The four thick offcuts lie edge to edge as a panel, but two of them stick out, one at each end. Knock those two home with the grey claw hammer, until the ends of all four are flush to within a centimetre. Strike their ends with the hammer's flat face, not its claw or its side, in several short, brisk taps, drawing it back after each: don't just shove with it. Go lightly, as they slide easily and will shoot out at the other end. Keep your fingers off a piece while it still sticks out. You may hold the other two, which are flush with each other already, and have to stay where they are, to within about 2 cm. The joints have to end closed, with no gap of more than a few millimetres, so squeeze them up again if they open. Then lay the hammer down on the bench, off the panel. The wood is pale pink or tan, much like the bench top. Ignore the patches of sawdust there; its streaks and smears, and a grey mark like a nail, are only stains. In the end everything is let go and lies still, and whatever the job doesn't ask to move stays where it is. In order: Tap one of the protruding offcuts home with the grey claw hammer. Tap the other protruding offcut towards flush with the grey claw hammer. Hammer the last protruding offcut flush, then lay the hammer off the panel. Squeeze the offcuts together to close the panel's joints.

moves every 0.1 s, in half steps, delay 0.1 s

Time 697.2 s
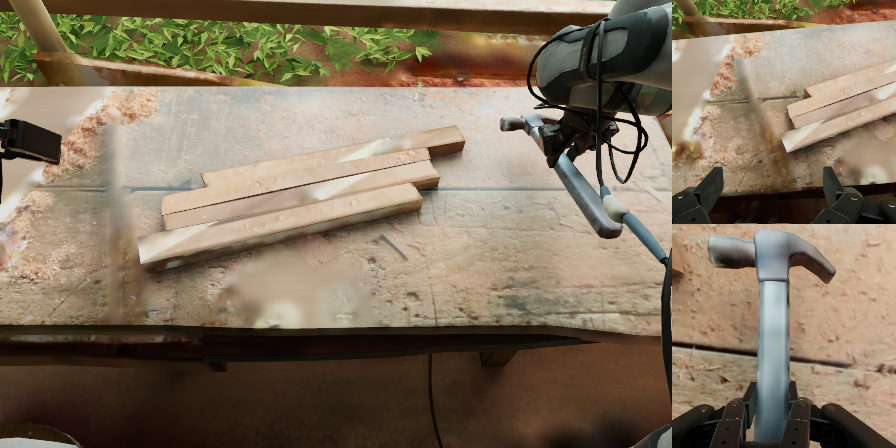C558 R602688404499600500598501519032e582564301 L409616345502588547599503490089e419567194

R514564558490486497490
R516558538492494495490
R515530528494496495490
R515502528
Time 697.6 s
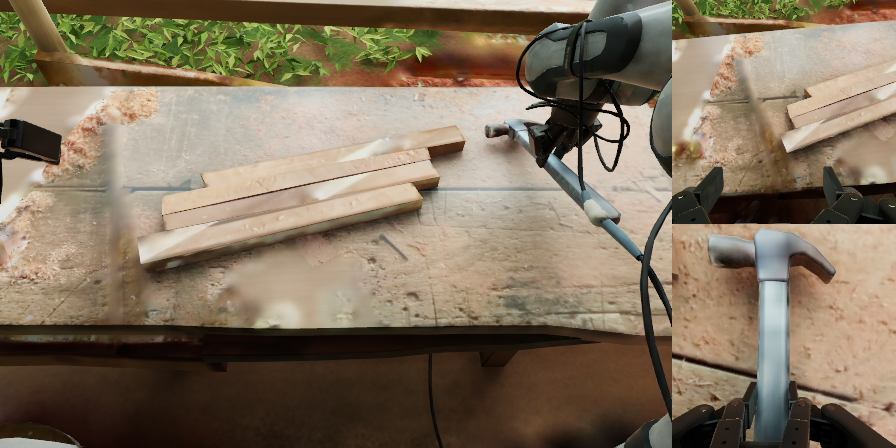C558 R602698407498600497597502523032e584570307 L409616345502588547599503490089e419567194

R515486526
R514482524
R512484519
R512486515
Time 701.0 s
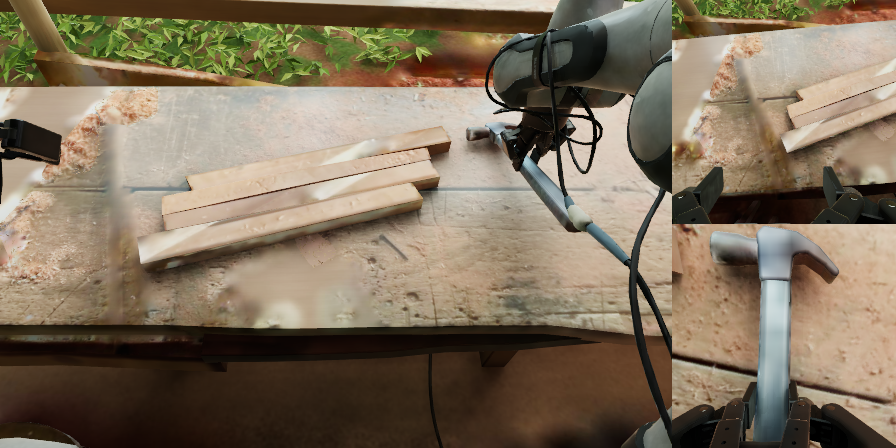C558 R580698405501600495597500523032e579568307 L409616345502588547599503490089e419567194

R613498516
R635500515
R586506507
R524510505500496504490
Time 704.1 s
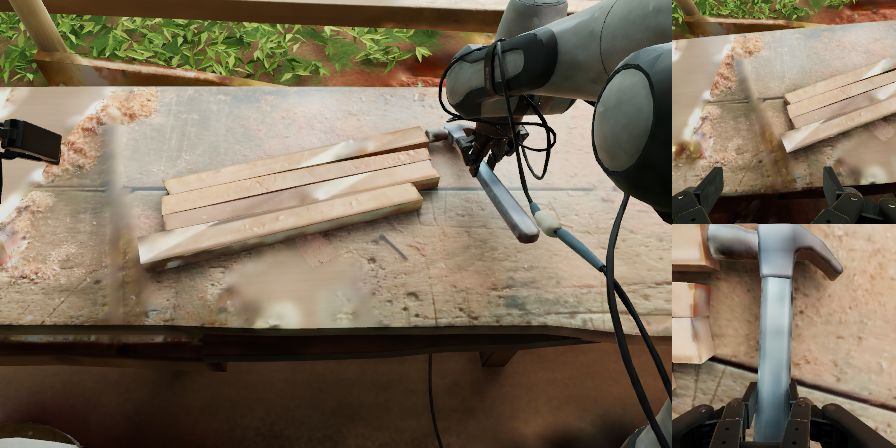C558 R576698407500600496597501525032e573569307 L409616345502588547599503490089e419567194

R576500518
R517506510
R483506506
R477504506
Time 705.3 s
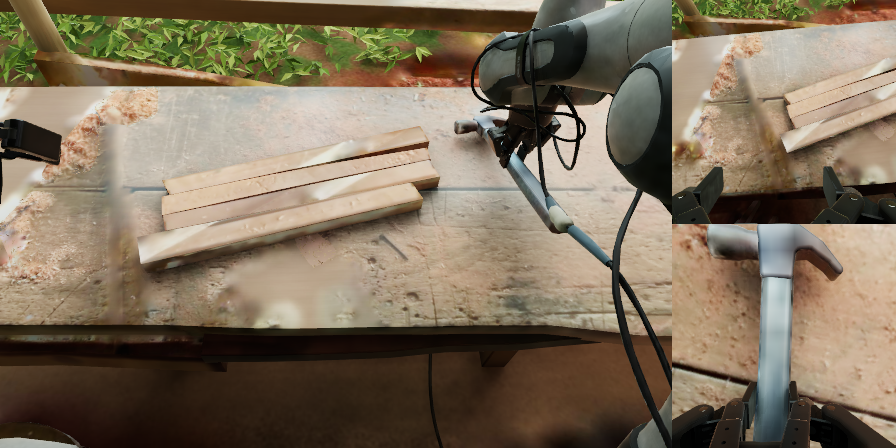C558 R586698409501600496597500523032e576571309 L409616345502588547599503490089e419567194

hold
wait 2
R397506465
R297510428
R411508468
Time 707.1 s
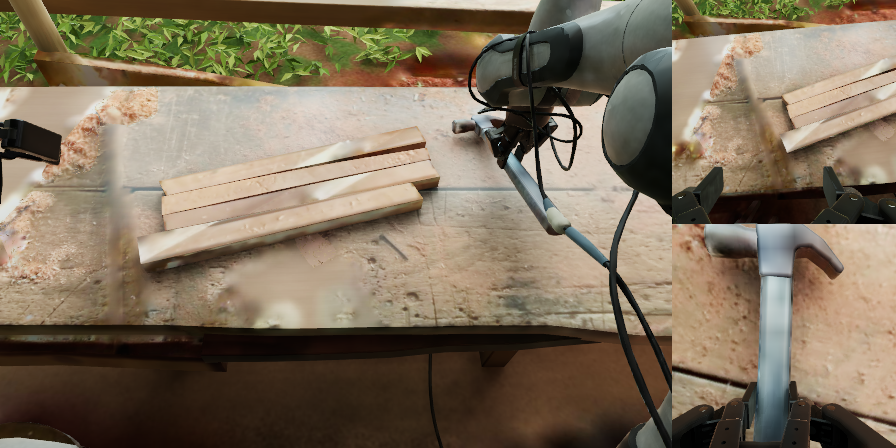C558 R586699410501600496597500524032e576572310 L409616345502588547599503490089e419567194

R504500498
hold
R494500499
R494500499
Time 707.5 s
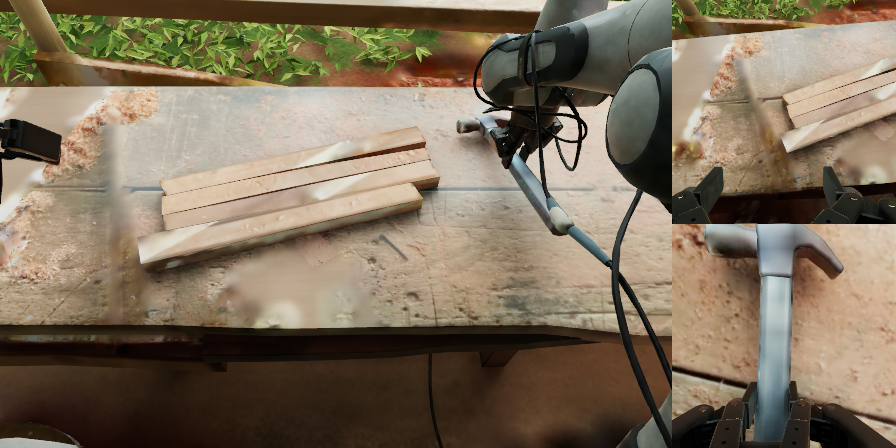C558 R587699410501600496597500523032e577572310 L409616345502588547599503490089e419567194

R494500499
R496500500
R496500500
R496500500
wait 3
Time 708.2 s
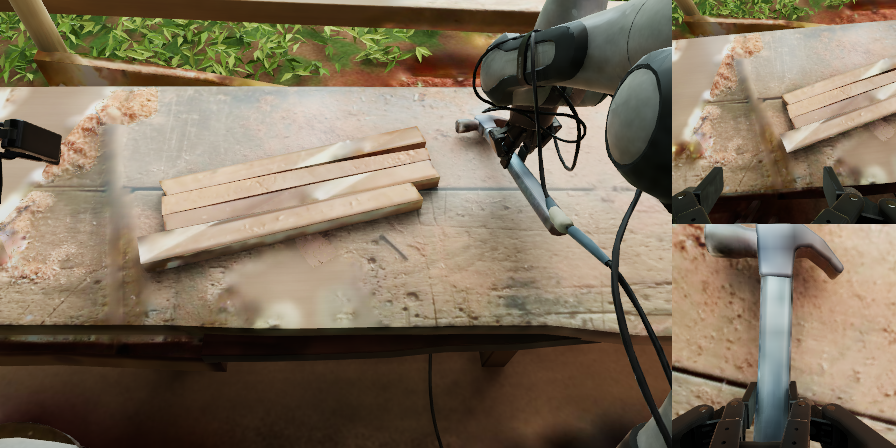C558 R586699410500600496597500523032e577571309 L409616345502588547599503490089e419567194

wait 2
R494466495500494500490 L500504500500502500500
R489432493502486500490 L500510502498504500500
R449418470504462504490 L502522504496510502500
R411412446505442507490 L503534506496516502500
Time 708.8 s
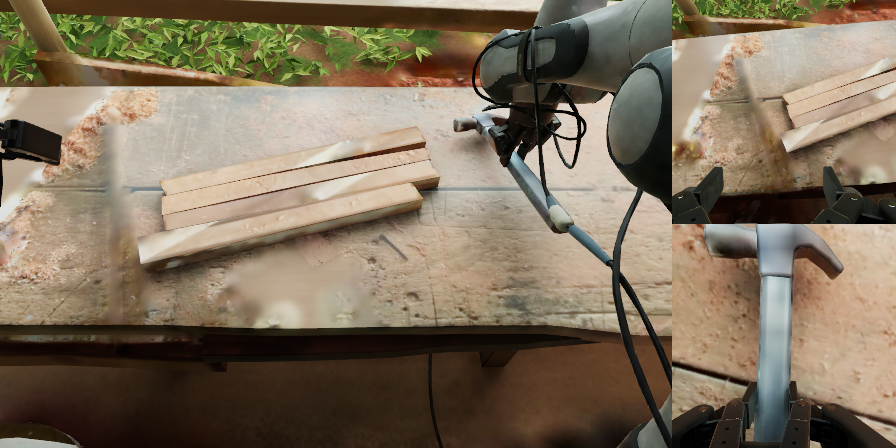C558 R584695410500600497595501530032e576569307 L409616345502588547599503489089e418567194

R374438416505430509490 L503550510494524501500
R355464394505424509490 L506560515492530501500
R349486385507422509490 L508568517492534503500
R353498386509422507490 L510572519490536503500
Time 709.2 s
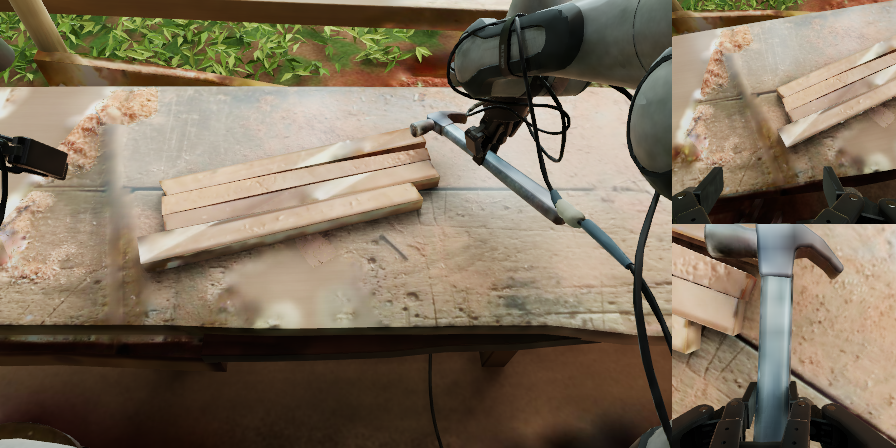C558 R559688398494600497574506567032e572560299 L410625345507591542597504476089e415563198

R357500388511422507490 L510574519490536503495
R361498393511422507490 L510572519490536503495
R360494396513422507490 L508572519491536505495
R360492400513424509490 L508572521491536505500
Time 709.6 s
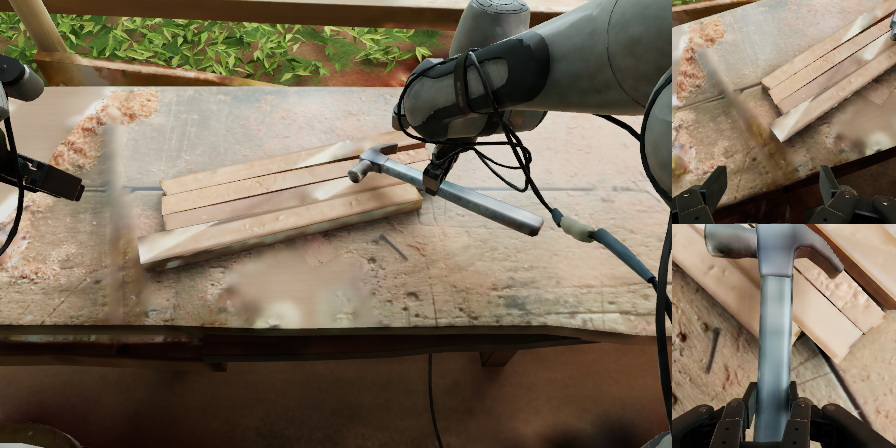C558 R538690385491600496545508589032e568555294 L411634347512593536593503462084e411558204

R360490402513424509490 L506572519491536505500
R359492404513424509490 L506574519489536505500
R359496408513422509490 L506572519489536505500
R359500410513422509490 L506570521491534505500
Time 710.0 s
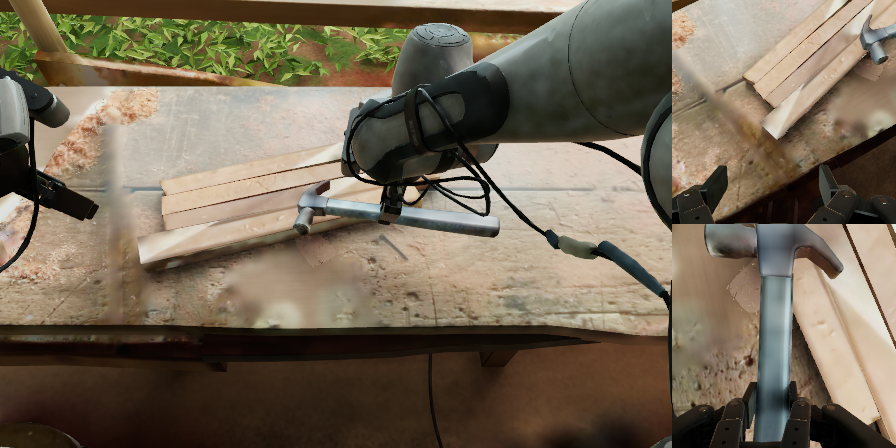C558 R515691370487599495506506600032e564553290 L412645348515594529585502447083e406552213

R376524422513436509490 L504562521492532503500
R392548434511452507490 L502556520492530503500
R424574456510472505490 L500546520494526503495
R446592474508484503490 L500540520494524503495
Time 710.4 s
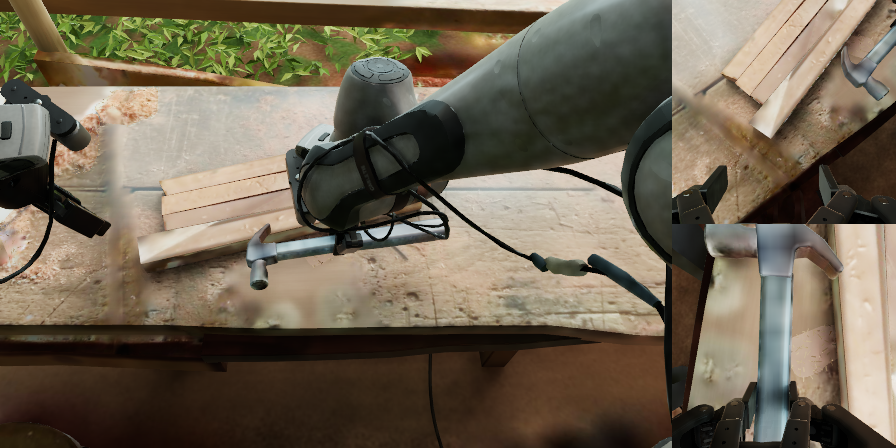C558 R496695357485599493478503597032e559554291 L412654349518596522577501436081e403548222

R471584493506494503490 L500534520496520504500
R487570507506500501490 L500528518496518504500
R495546513506504501490 L500520516498514502500
R492530519508504501490 L500514514500512502500
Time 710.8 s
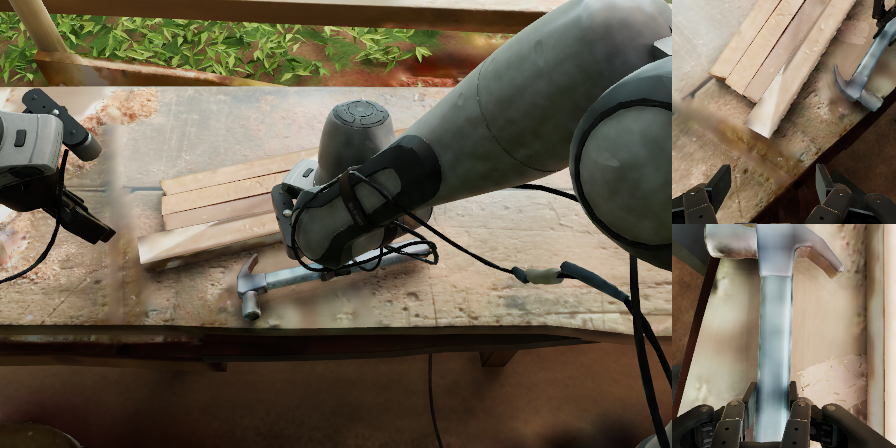C558 R494707354485598492473504596032e557559297 L412659350518597518572500430078e403545229

R490512519508504501490 L500508514500508502500
R488504515508504501490 L501504512500506500500
R489502513508504501490 L501500510
R489502511506504501490 L501498510
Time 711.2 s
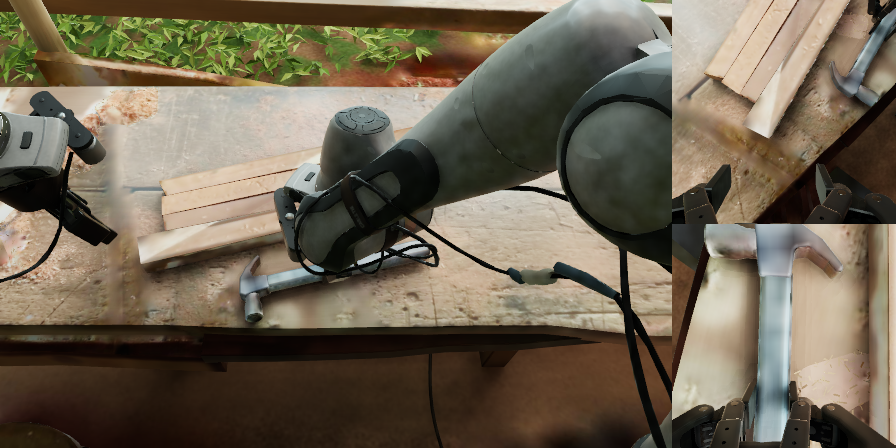C558 R494709355484598492474503596032e557560298 L412660351518597517570500429078e402544231

R491502511506504501490 L503498510
R491502509506504501490 L503498508
R491502507506502501490 L503498508
R493500505 L501500506
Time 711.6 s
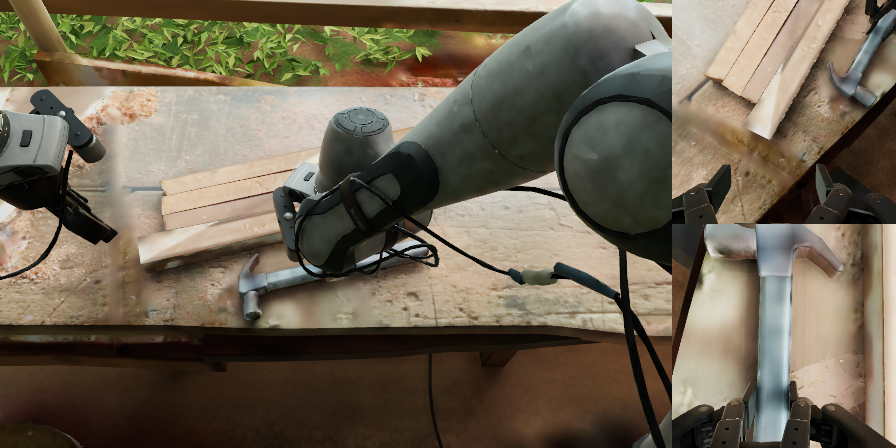C558 R493709356484599495475501597032e557561299 L413660351518597517569500428078e402544232

R498500502
hold
hold
hold
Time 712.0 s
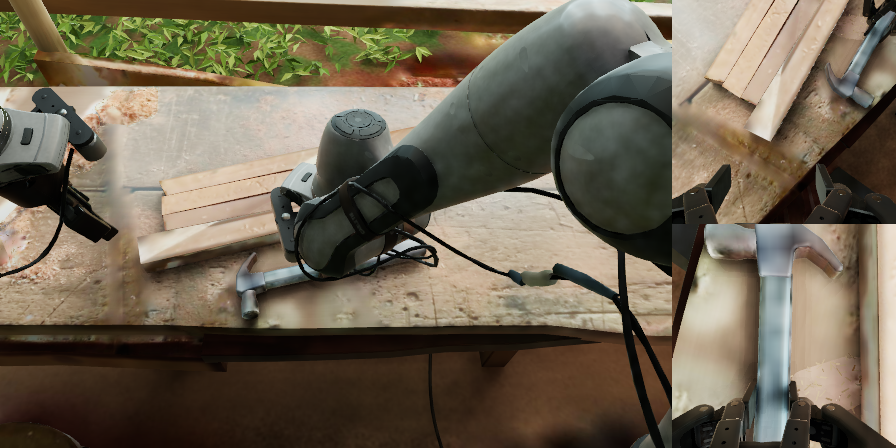C558 R492709357484599496475500597032e556561299 L413660352518597517569500428078e402544233

R502500498500500498540
R502500498500500498540
R502500498500500500540
R505502494498500498538
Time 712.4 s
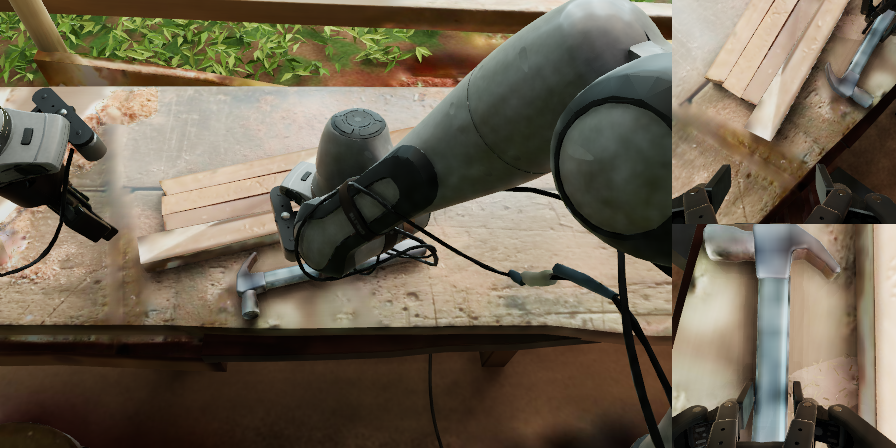C558 R492708358484599497475499597053e556561299 L412660352518597517569500428078e402544233

R507504493498500498530
R507506491498500498521
R505504490498500498512
R505504490
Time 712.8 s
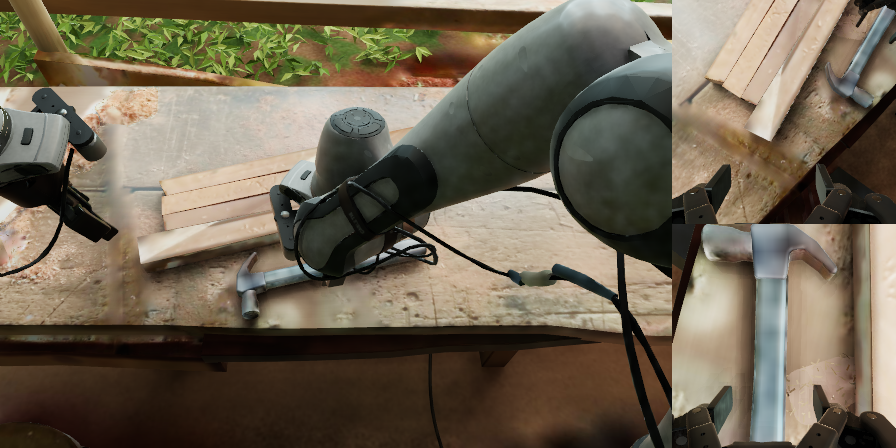C558 R492709357484599496475499597079e556561299 L412660352518597517569500428078e402544233

R505504492
R505502494
hold
hold
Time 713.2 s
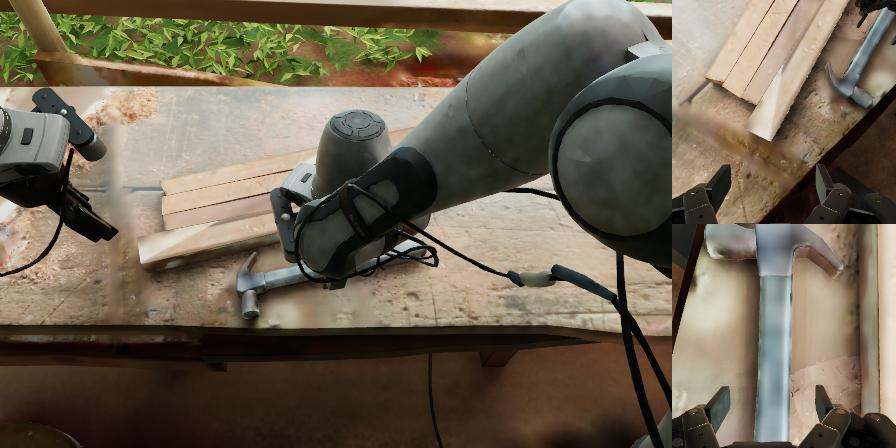C558 R492709357484599496475500597078e556560298 L412660352518597517569500428078e402544233

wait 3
R506460503
R512422503
R531376509498512504500
R549342513497522508500
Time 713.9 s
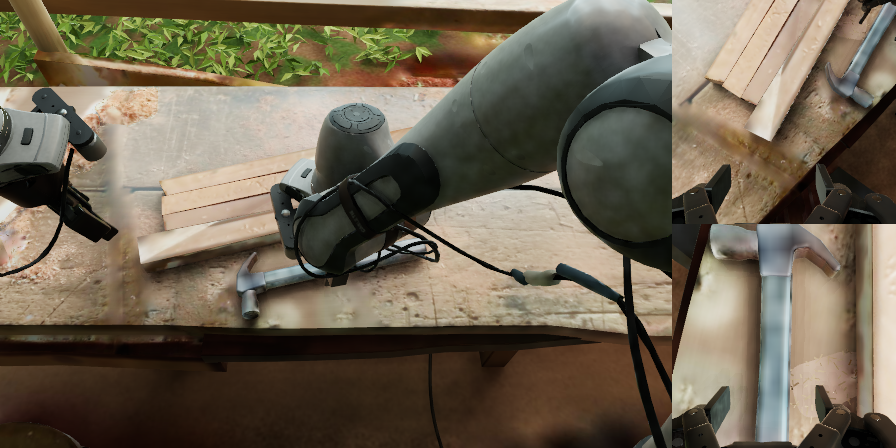C558 R493702358485599496477501597078e557557293 L412660352518597517569500428078e402544233

R578340518497544512500 L514504500500504500500
R600352521496562516500 L528508499500506500500
R614366520494574517500 L564520501500514502500
R618378521494580519500 L596532502500520502500
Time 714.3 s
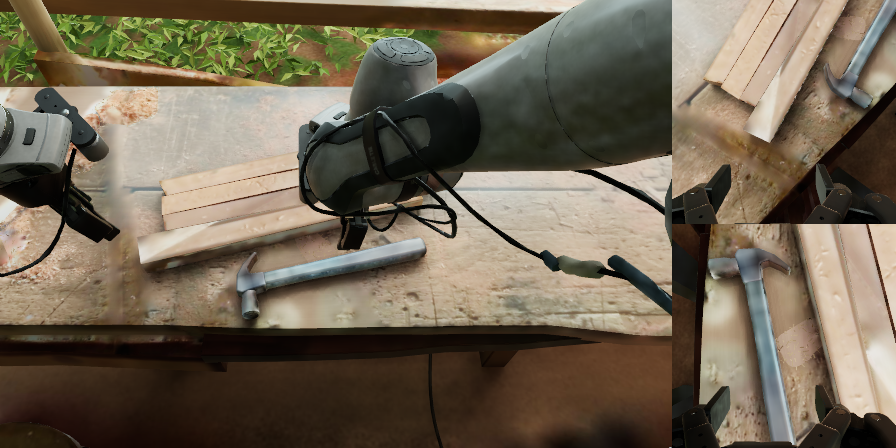C558 R505679363478598499507503600078e561547277 L415660352519597517567500426078e401544234

R616380523494584519500 L630546504500526504500
R612382524494588519500 L650558504498530504500
R610380526494590517500 L660564507495532506500
R610380528494590519500 L662568509495532508500
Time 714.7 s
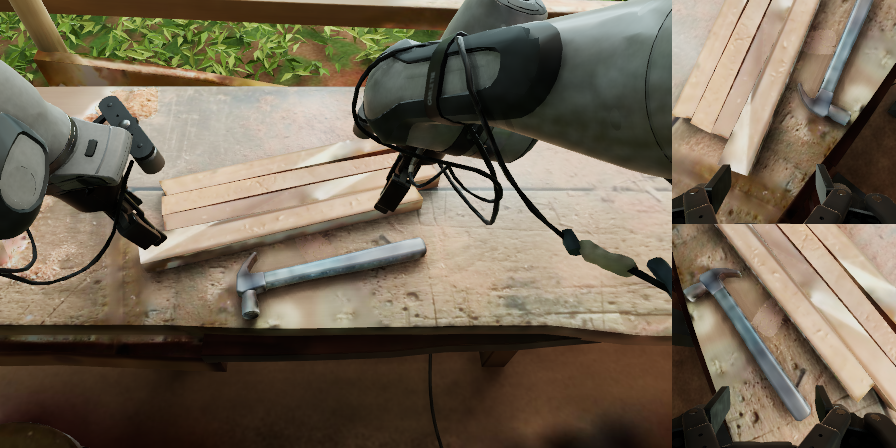C558 R525659369471595509554509584078e562541259 L440667352522596515554501416078e403542244

R610380528494592519500 L660568513495532508500
R609382530494592521500 L659568517495532510500
R607386530494590521500 L659568521495534510500
R603388533494588521500 L658568523497534510500
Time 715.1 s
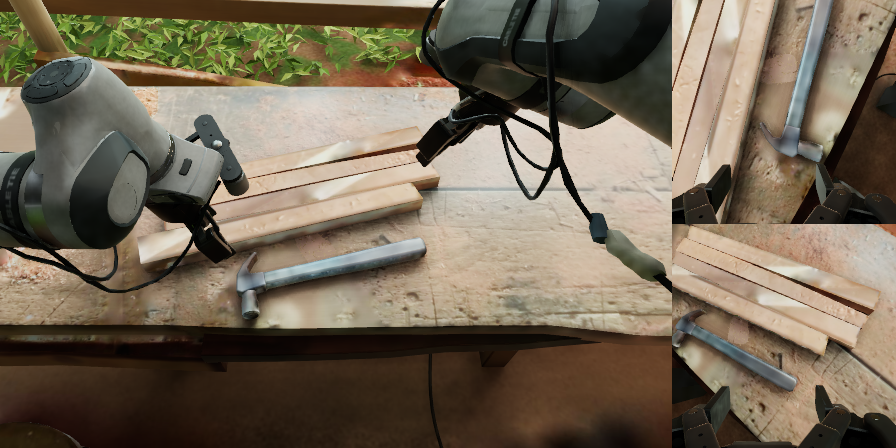C558 R543641373470593521585516550078e560540248 L464674352522597510540500408078e412540258

R581408531494570517500 L648566524497532508500
R559426528496554516500 L638564523497530508500
R532458522497532512500 L606554521497524506500
R512482515499518510500 L580544519497518506500
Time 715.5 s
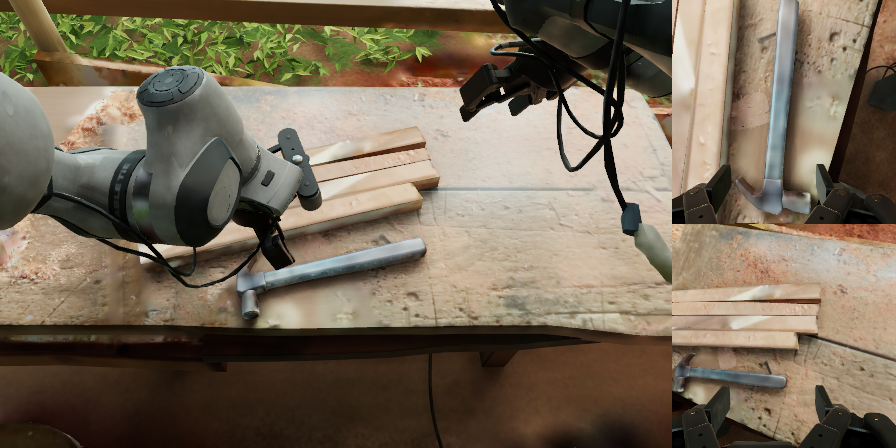C558 R552630375472592527594521526078e559540242 L482681353521598506528500404078e423541269

R503496512499508508500 L546530517498512504500
R501500512499504506500 L525520513500506502500
R501500512 L511512507
R501500512 L508508503
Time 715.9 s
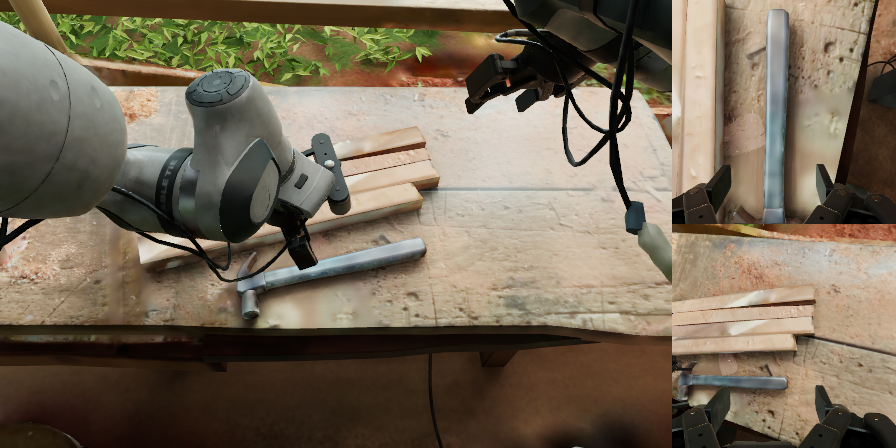C558 R552630376471592528595523523078e559540242 L487683355520598506524501403078e430543274

R501500512 L506506501
R499500512 L506506501
R497502510 L506508501
R497502508 L504506500
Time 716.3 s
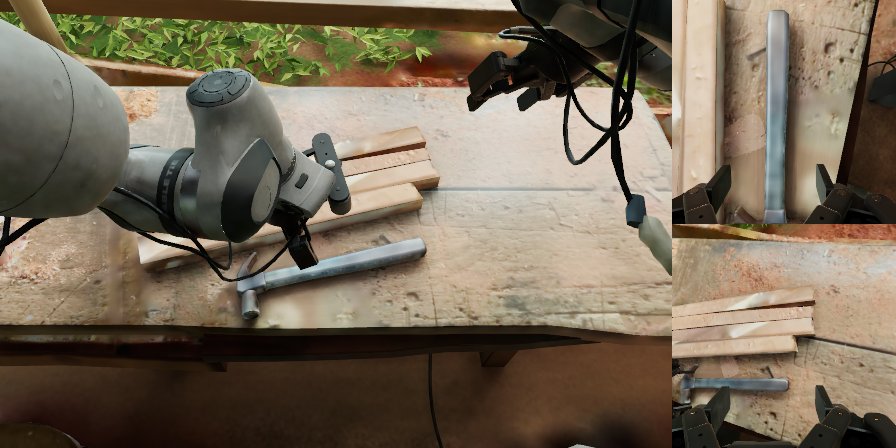C558 R553629376470591528595524521078e559540242 L487684355520598505524501403078e430543274

R497502506 L502506500
hold
hold
hold
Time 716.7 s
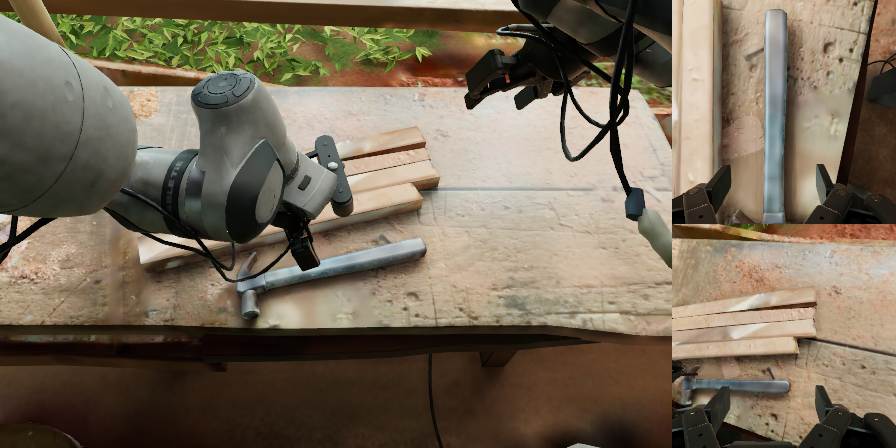C558 R552630377470591528594525522078e559540243 L488685355520598505523500403078e431543275

hold
hold
hold
L504524504
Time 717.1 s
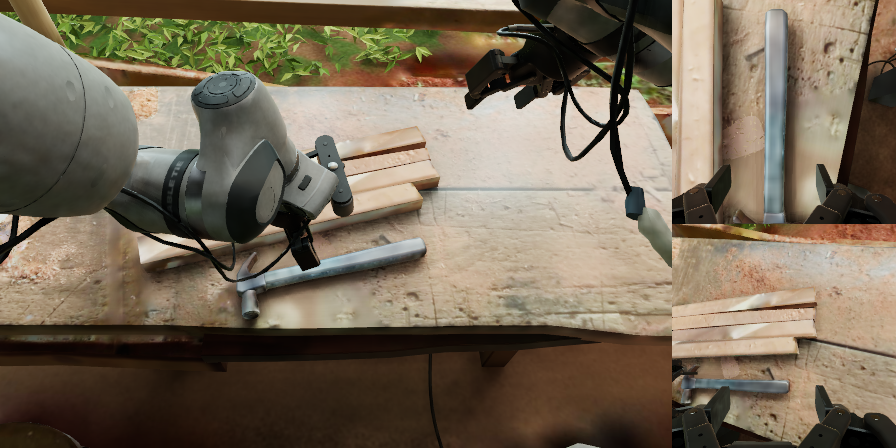C558 R552630377470591528594524523078e559540244 L488685355520598505523500403078e432544275

L507552507
L513586509
L517612514
L519612514
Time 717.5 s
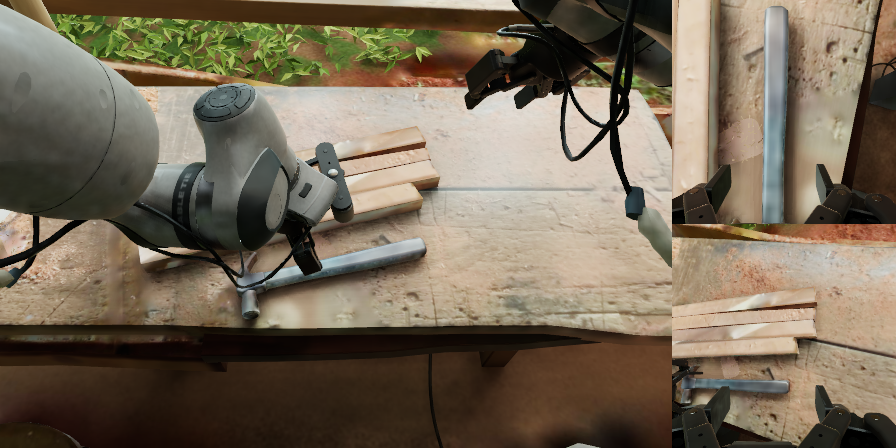C558 R552630377470591528594524523078e559540244 L489695355521598505524500403078e438547281

L518602516
L516582516
L516564516
L513544513
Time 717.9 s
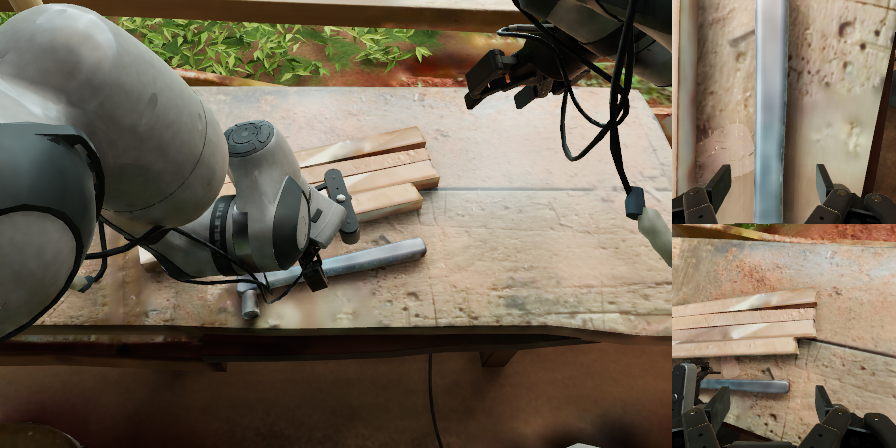C558 R552630377470591528594524523078e559540244 L491707356520598505523500403078e445553289

L511530511
L507516509
L505506507
L504502504
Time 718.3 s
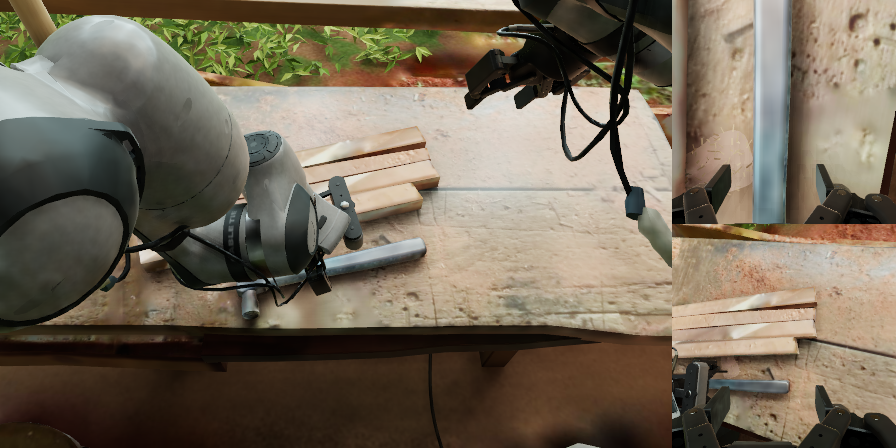C558 R552630377470591528594524523078e559540244 L492710357520598505523500403078e447555292

hold
hold
hold
L500500502500502500460
L500500502500502500460
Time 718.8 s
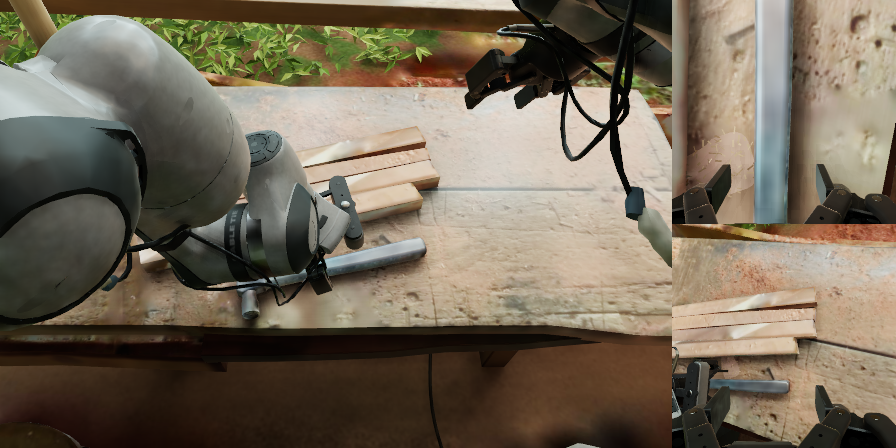C558 R552630377470591528594524523078e559540243 L492710357520598505523500403075e447556292

L500500500500502500460
L500500500500500500460
L500500498498500500460
L500500500498500500460
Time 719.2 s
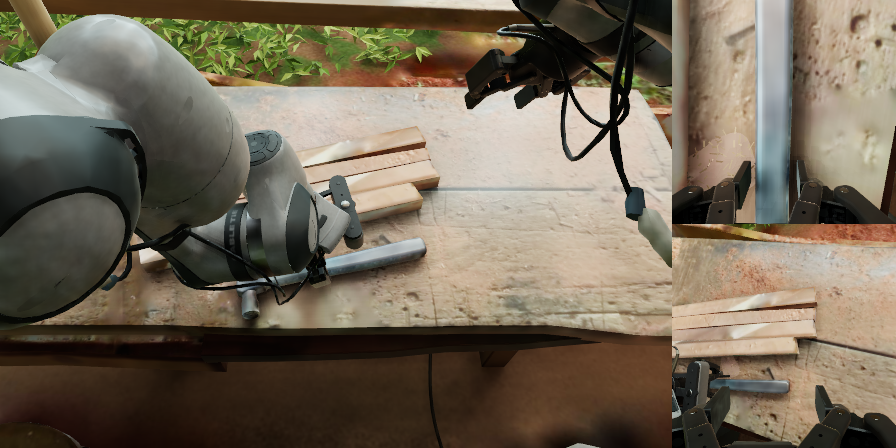C558 R552630377470591528594524523078e559540243 L492710357520598505523500403035e447556292

L500500500498500500464
L500500498498500500468
L500500498498500500468
L500500498498500500468
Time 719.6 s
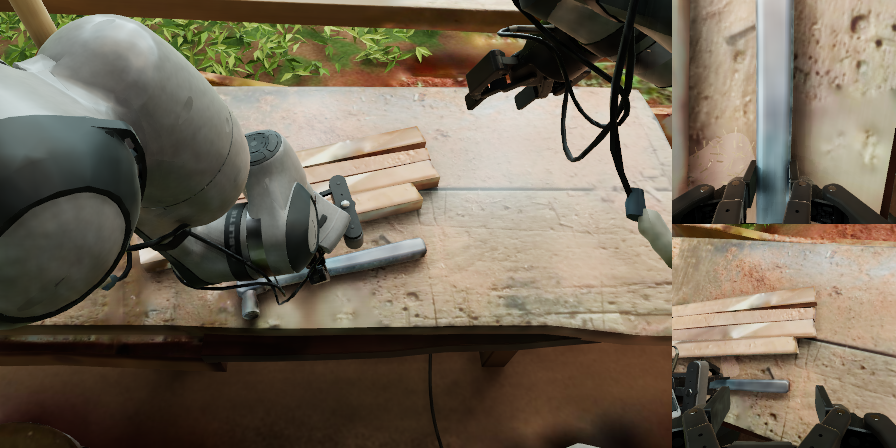C558 R552630377470591528594524523078e559540243 L492710357520598505523500403032e447555292

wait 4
L500468498
L500438498
L486388502500498500490
L473338507502492500490
L426340518506470497490
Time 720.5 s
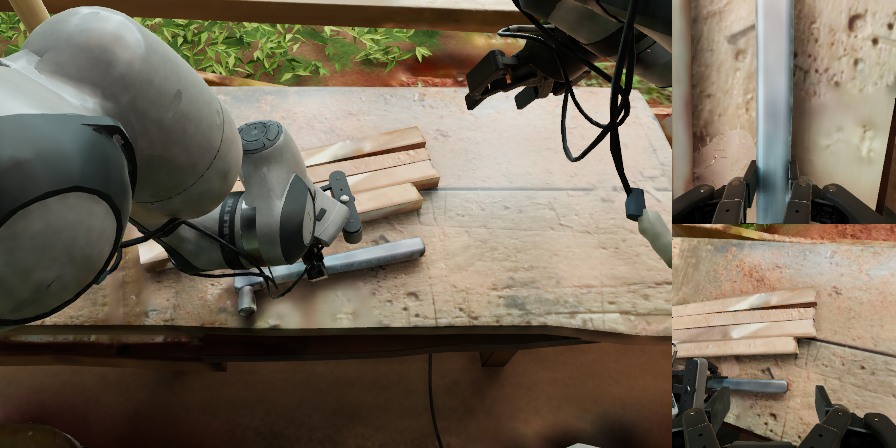C558 R552630377470591528594524523078e559540243 L490704359518598503522499402032e444553289

L381364521509448493490
L341408519509436493490
L321444517507432495490
L321462523509430495490
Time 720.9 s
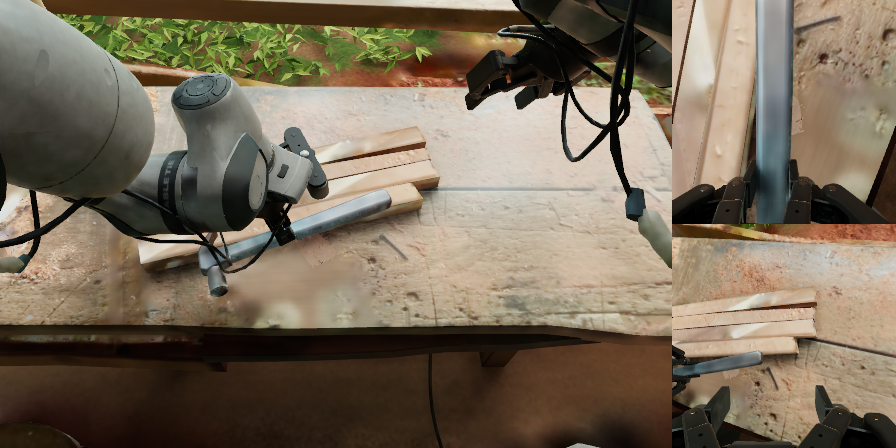C558 R552630377470591528594524523078e559540243 L470691365517598509547500412032e433546282

L328466532511430495490
L335464539513430493490
L338460543515432494490
L340460547515432494490
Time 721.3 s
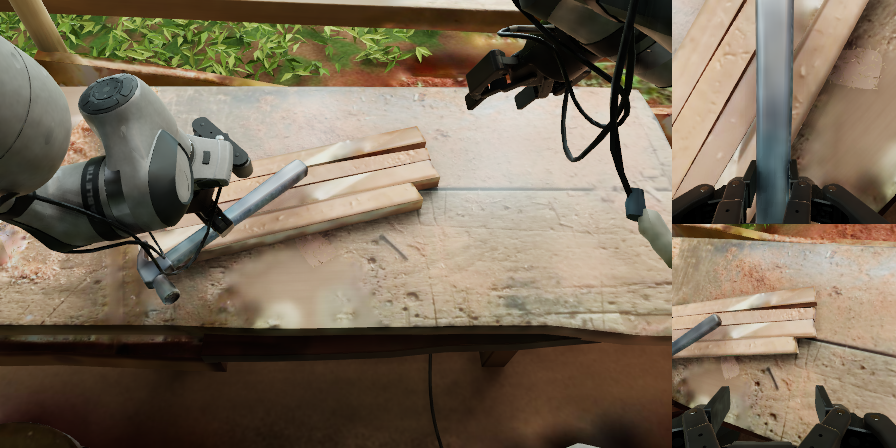C558 R552630377470591528594524523078e559540243 L438691372512598517577502436032e425544281

L340460549515430494490
L342460549515430494490
L341462553515428494490
L341466559515428494490
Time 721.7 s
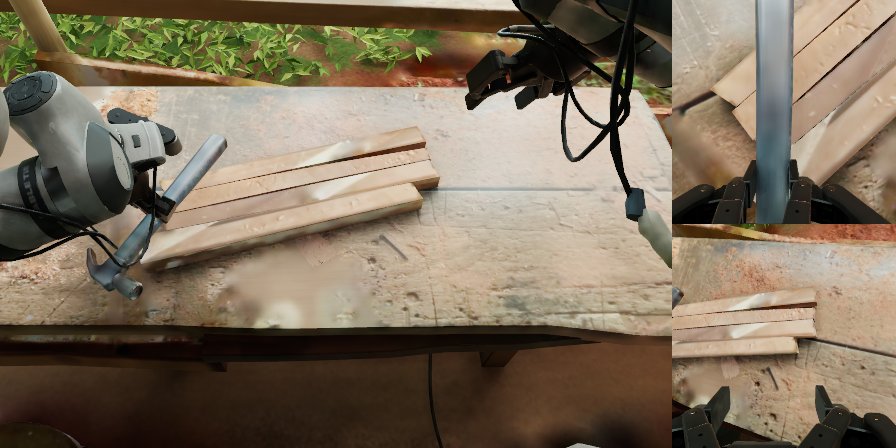C558 R552630377470591528594524523078e559540243 L415690376507597522592502462032e420545283

L338468567515428496490
L333472573514430498490
L329476574514430500490
L339504573514432500490
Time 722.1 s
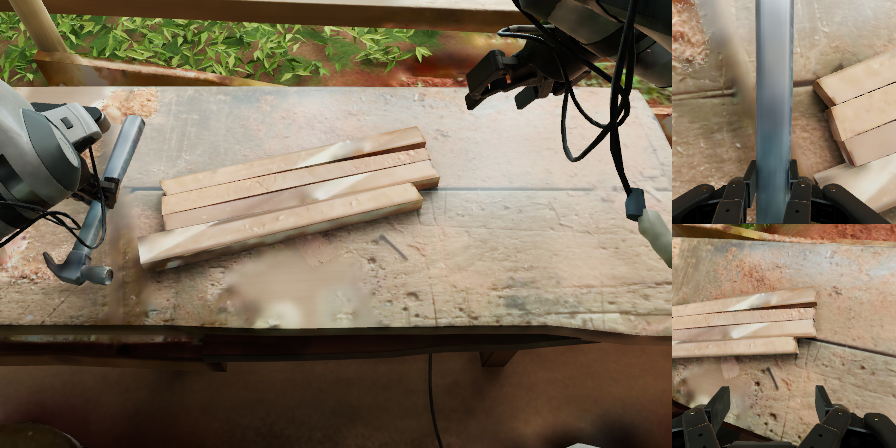C558 R552630377470591528594524523078e559540243 L389688382500596527600501496032e417547288

L350530570512436499490
L399566558510456501490
L443592546508476505490
L476576538507490507490
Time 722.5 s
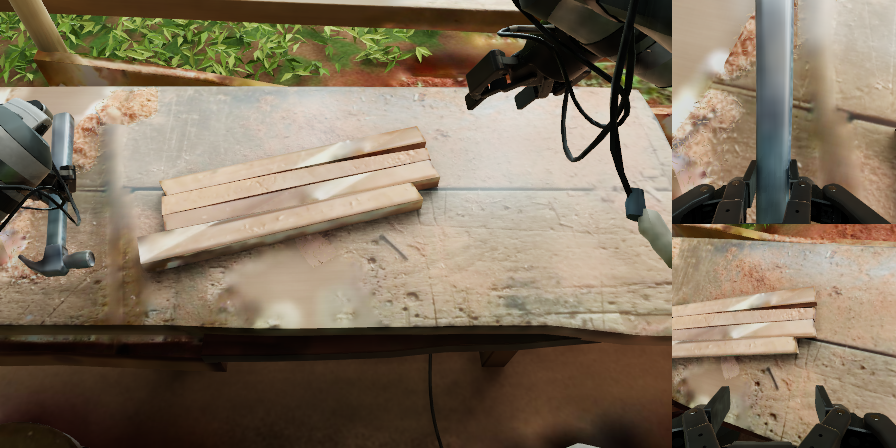C558 R552630377470591528594524523078e559540243 L371699387495596528597498522032e415554301

L491548531507496507490
L491508531507498507490
L489478531510498505490
L485462529512498505490
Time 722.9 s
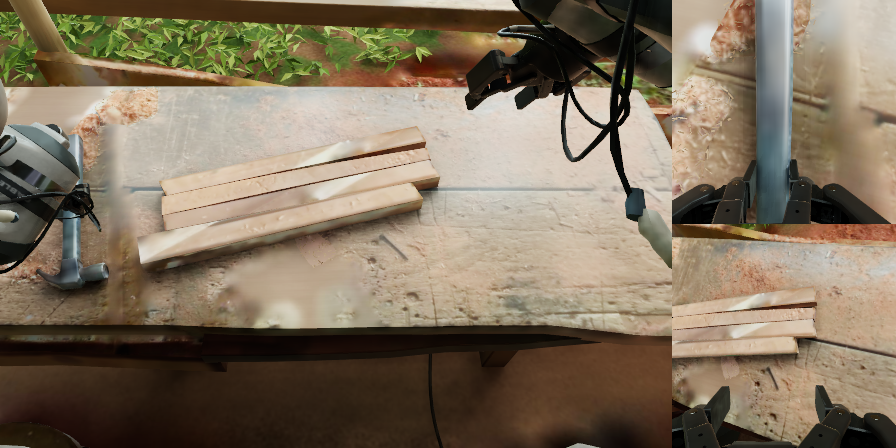C558 R552630377470591528594524523078e559540243 L371708388495596527597499523032e414560309

L487460523512498505490
L490462519510498505490
L490464515510500505490
L495466513508500505490
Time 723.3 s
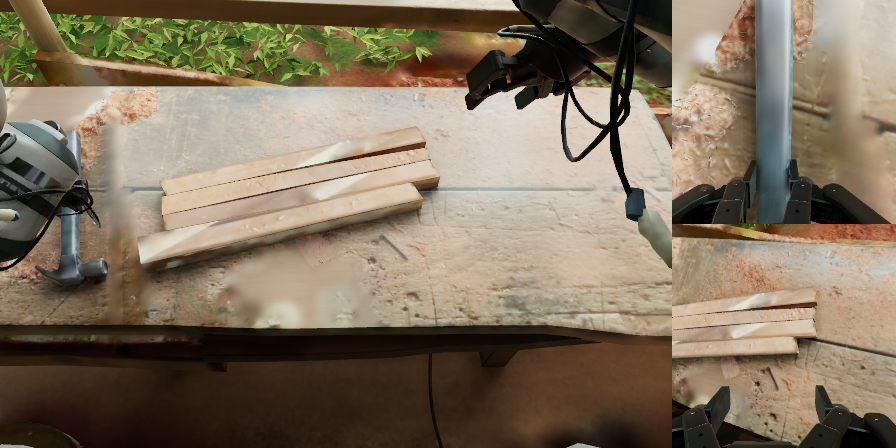C558 R552630377470591528594524523078e559540243 L370707390493596529597500523032e413560309

L499472508506500503490
L502480502
L504490496
L503498490
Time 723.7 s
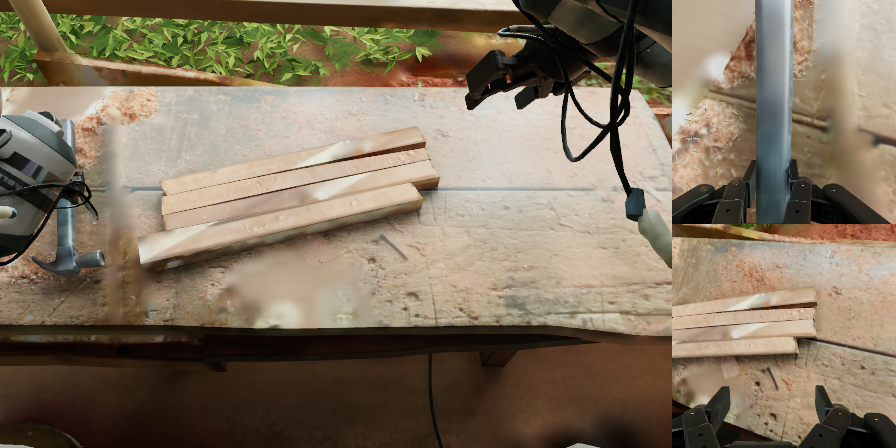C558 R552630377470591528594524523078e559540243 L369702392492595532597500524032e413559307

L503504488
L503504492
L502504496
hold
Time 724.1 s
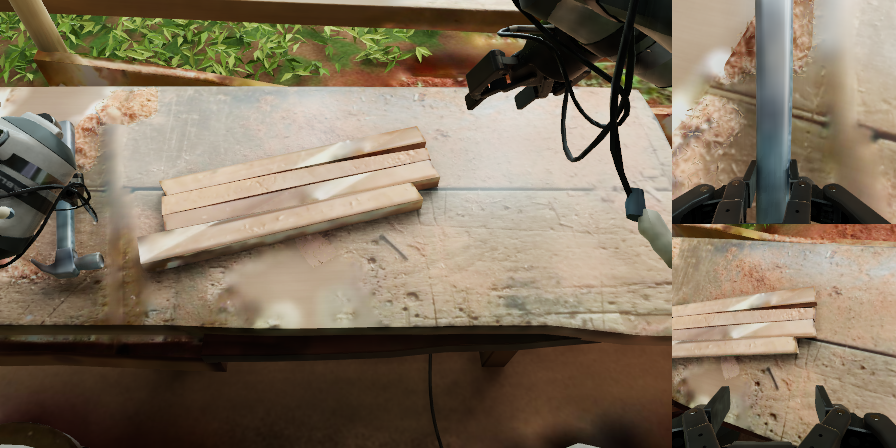C558 R552630377470591528594524523078e559540243 L369703390492595531597500523032e414558307

hold
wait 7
L607504532
L717510560
L613510534
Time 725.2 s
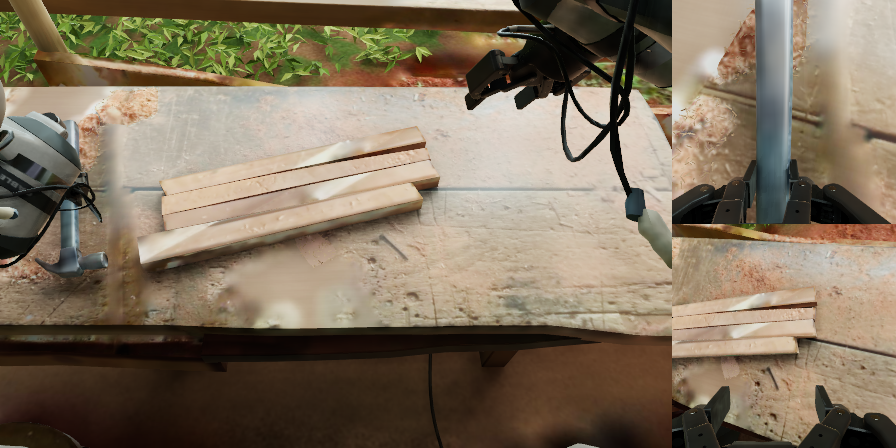C558 R552630377470591528594524523078e559540243 L379703394493595531597499523032e416558307

L459514492
L375518464498494502490
L355516462496492502490
L518510502
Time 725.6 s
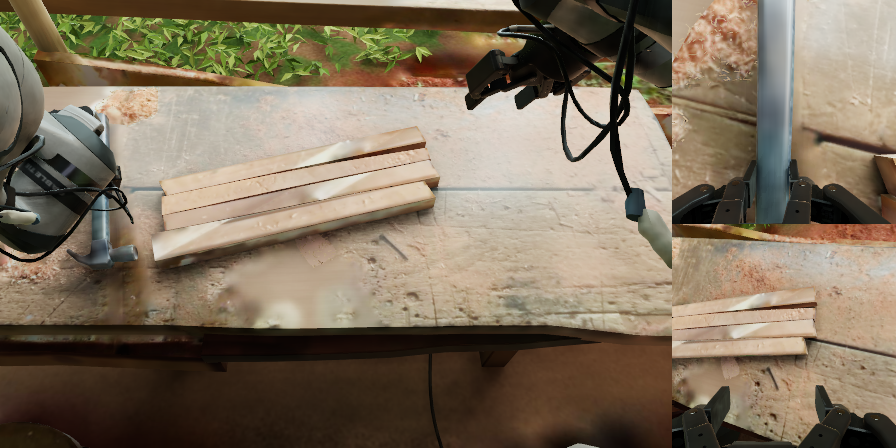C558 R552630377470591528594524523078e559540243 L374703393491594532597501525032e421559307

L688508546
L723510556498504496490
L581514515
L383520467
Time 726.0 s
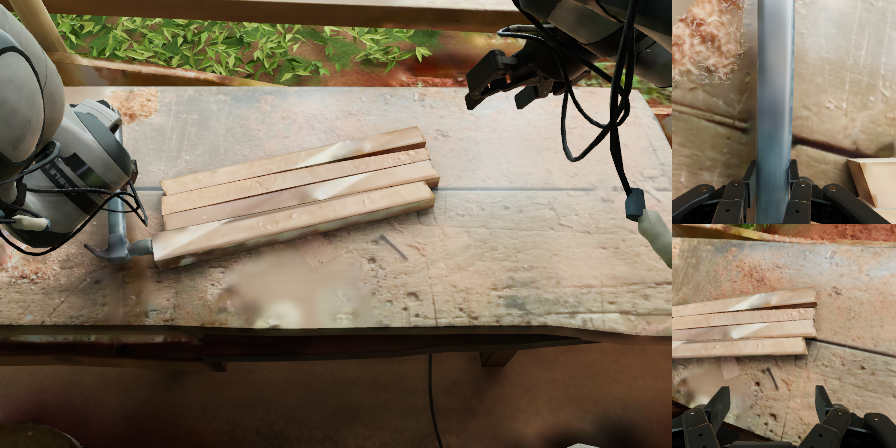C558 R552630377470591528594524523078e559540243 L401702399494594533598499520032e422559307

L314520456496494502490
L331514462496494504490
L519508506
L606504527
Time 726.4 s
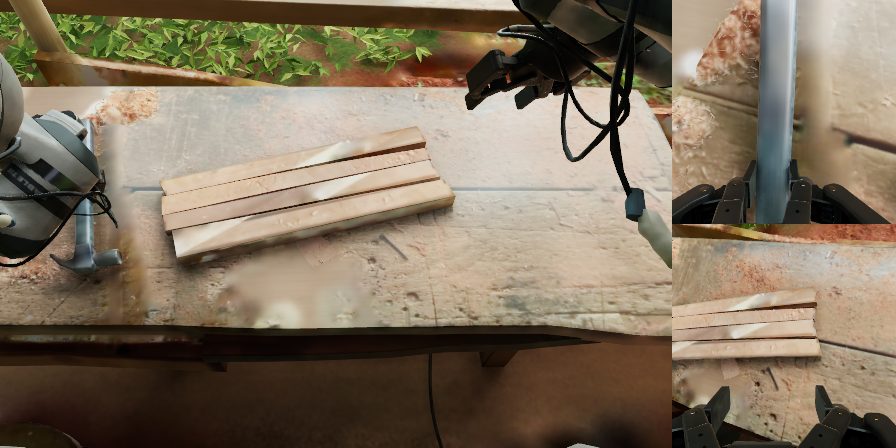C558 R552630377470591528594524523078e559540243 L374704393490594531597502526032e418559308

L727506557498506496490
L691510543
L526514503
L433518485
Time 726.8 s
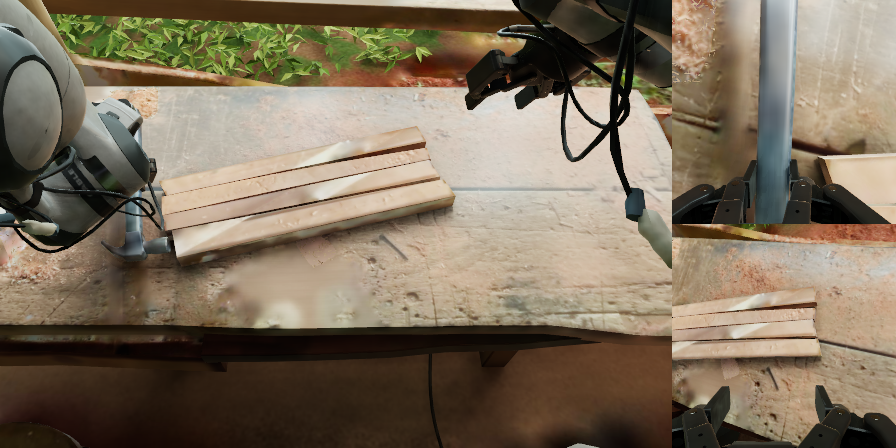C558 R552630377470591528594524523078e559540243 L406703400494594533598499520032e425559307

L297518460496492502490
L315514462496494502490
L376510473
L455504489
